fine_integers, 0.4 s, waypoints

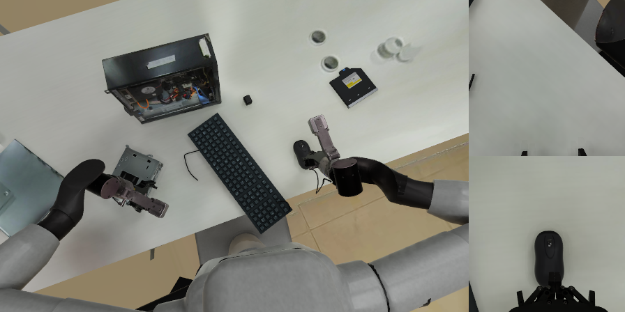R 315 -273 99, 44 -1 -90, 11 -99 7, 0. L 292 296 38, -14 -19 -97, -81 58 0, 71. Camera 174 19 1006, 20 -4 -98, -20 -98 0
31530,-27300,9870,30116,1978,6949,0,29152,29632,3762,13382,-26009,1600,7060

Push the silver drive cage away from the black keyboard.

31550,-27387,9812,30129,1949,6905,0,30143,31981,3762,12734,-26535,1702,7060
